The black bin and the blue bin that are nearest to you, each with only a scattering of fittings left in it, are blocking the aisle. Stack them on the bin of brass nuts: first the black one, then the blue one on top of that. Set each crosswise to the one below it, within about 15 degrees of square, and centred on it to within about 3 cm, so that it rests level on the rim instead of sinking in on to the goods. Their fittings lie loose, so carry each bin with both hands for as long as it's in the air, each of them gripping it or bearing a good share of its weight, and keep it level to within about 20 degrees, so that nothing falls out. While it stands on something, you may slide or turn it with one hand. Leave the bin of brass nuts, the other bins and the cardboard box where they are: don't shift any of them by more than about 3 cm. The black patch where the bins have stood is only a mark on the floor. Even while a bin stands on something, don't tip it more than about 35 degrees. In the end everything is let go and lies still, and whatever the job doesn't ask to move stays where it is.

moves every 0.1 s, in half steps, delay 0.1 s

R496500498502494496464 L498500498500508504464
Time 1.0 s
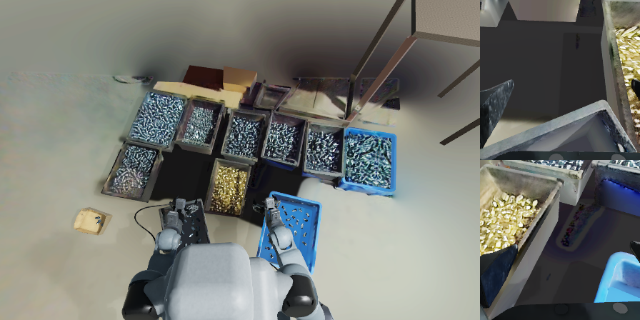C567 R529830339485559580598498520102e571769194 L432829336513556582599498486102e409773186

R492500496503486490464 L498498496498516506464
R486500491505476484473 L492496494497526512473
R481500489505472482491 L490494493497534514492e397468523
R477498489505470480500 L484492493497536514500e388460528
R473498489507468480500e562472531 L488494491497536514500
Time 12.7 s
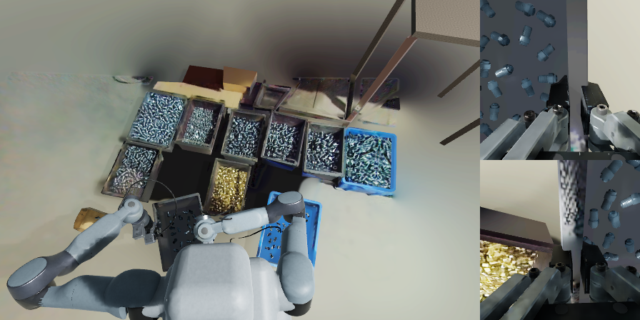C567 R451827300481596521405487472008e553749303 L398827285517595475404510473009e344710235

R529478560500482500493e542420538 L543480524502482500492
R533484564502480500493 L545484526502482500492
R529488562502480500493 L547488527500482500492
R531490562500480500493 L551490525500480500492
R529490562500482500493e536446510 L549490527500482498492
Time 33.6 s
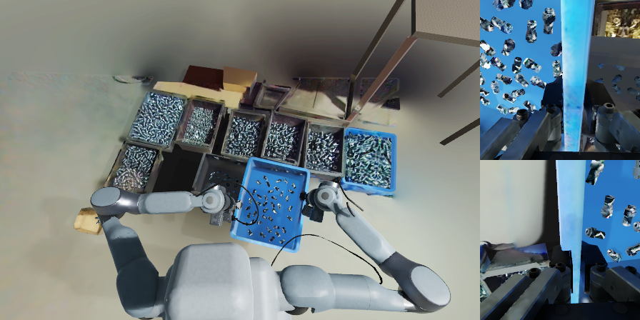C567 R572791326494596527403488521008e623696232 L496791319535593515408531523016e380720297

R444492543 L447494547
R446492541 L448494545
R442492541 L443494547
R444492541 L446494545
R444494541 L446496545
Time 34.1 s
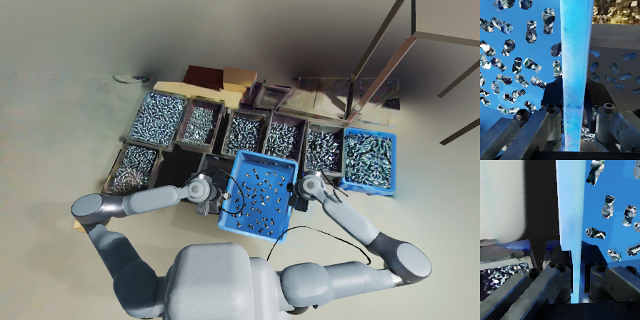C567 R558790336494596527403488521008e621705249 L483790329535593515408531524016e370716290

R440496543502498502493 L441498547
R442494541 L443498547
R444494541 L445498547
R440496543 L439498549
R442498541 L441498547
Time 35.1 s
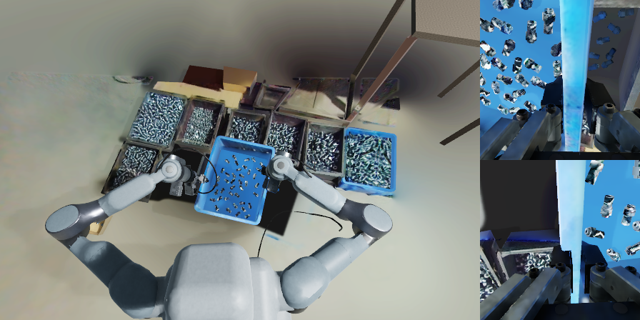C567 R531790356494596528403488521008e607715281 L455790348535592516408531524016e359709278

R459506526 L458506532
R467508520 L469508524
R469510518e478480531 L471510522
R469510516e480474529 L471510520
R479510511 L479512515
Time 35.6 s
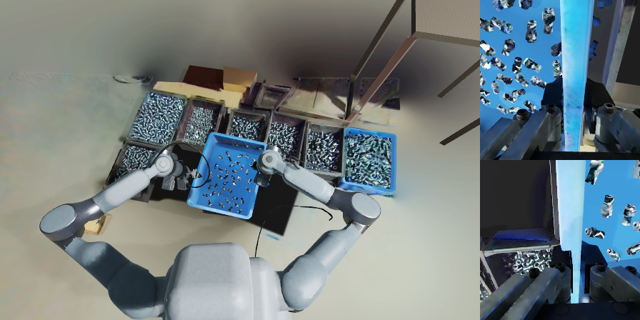C567 R523792362494596528403488521008e600714290 L447793355535592516408531523016e358705277

R486514505 L485514511
R488516503 L490516507
R490516501e493484510 L492516508e506478508
R492516500e496480508 L494516506e505472510
R494512500 L496512506
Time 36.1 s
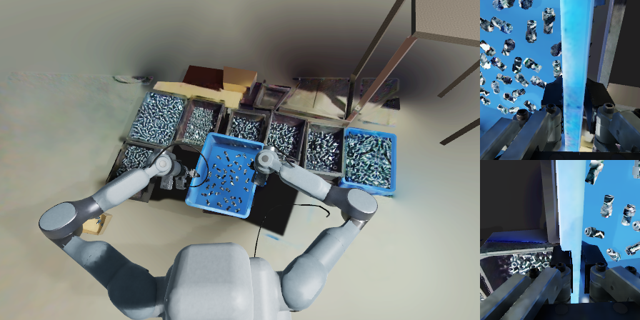C567 R520796363494596528403488521008e598712293 L445796356535592515408531523016e358702277

R494510500 L496510506
R496506500 L496506506
R494504498 L496504504e504486504
R494504498 L496504504e504486504
R494504498 L496504502
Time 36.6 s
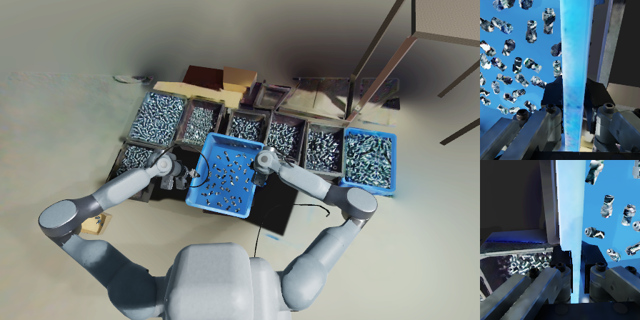C567 R520797364494596528403488521008e598711293 L445797356535592516408531524016e358700278

R494504498 L496504502
R494502496 L496504502
R496502496 L496504502
R496502498 L496502502
R496502498
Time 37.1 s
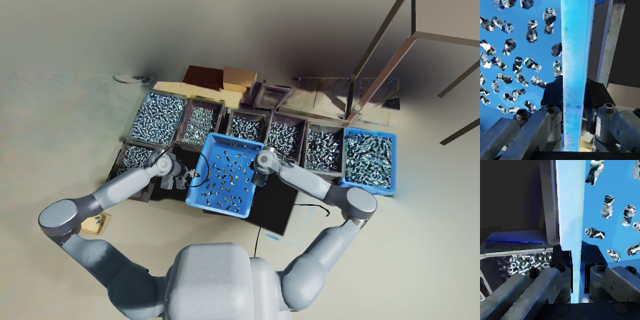C567 R520797364494596528403487521008e598711293 L445798357536592516408532523016e359699279

R496502498
R496502498
R496502498
R496502498
R496502498
R496502498
R496502498
R496500498500498500540 L498500500500498502540
R498498498500498500540 L498498500500498502540
R502494496498500500540 L496496500500500502540
R506492498498500500540 L496496496500502500540e504470504
R510476501500500498540e504472500 L492480498500502502540e502458500
R512462501500502498540e506462498 L482466501500500504536
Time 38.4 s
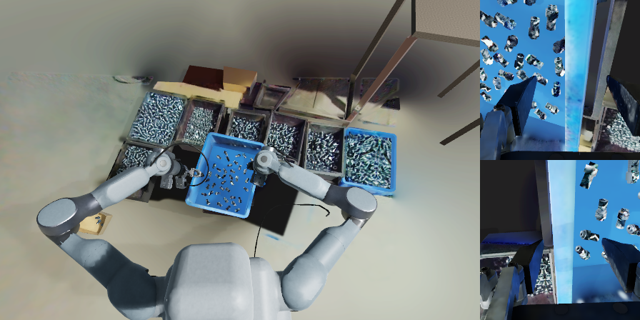C567 R519796363492596527403487519065e598710293 L444796357536592516408532522072e359695278

R516436501500502498528 L480440503500500502521
R520422497500502498515 L472426503500500500509
R516416501502500500506 L472418507e505408480
R514420501 L472426505e521380485
R514440501e506452492 L472446503
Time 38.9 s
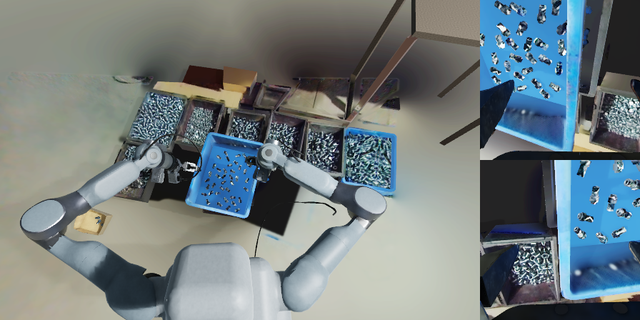C567 R521778362492596527403487519100e600701292 L439778358537592516408533522101e359681275

R512454503e504450494 L474460505
R512478499 L486484497e514458497
R510492499 L492498498e510478501
R508502496 L494506496
R508502498 L498506496
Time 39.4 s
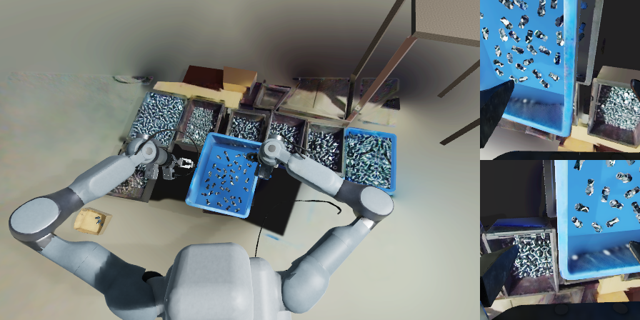C567 R522772363492596528403486519100e601695291 L436772359536592516408532522101e362668273

R508500498 L498504498
R506500498 L498504496
L498504496
hold
hold
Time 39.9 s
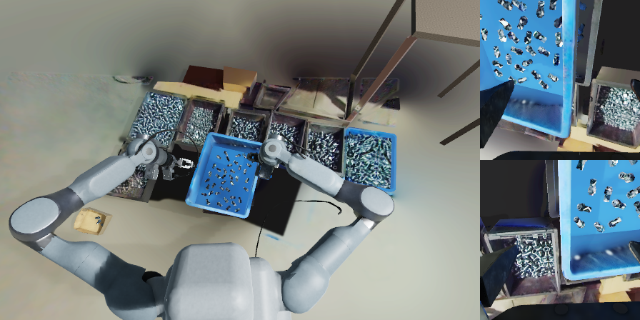C567 R522772363493596528403487520100e601695291 L436773359535592516408532522101e362668273

hold
hold
hold
hold
hold
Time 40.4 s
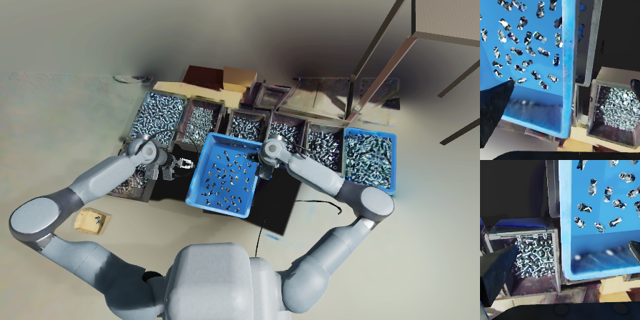C567 R523772363493596528403487520100e601695291 L436773359535592516408531522101e362668273

hold
hold
hold
hold
hold
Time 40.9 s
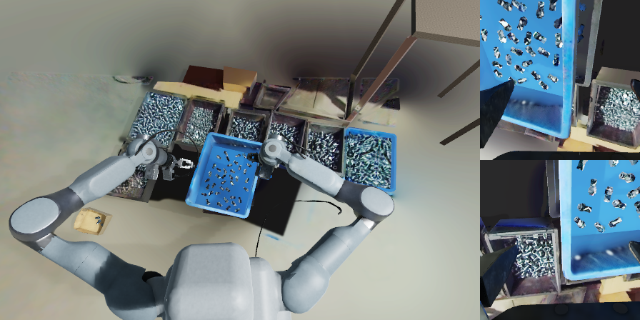C567 R523772363493596528403487520100e601695291 L436773359535592516408531522101e362668273

hold
hold
hold
hold
hold
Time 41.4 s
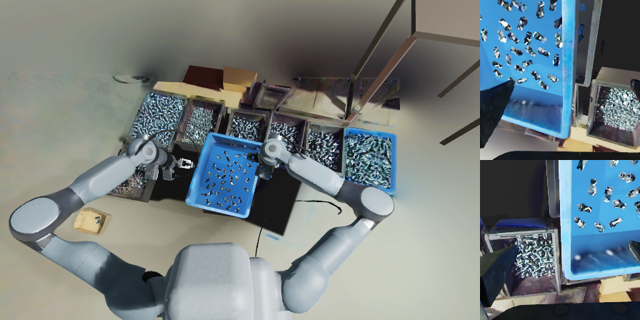C567 R523772363493596528403487520100e601695291 L436773359535592516408531522101e362668273

done
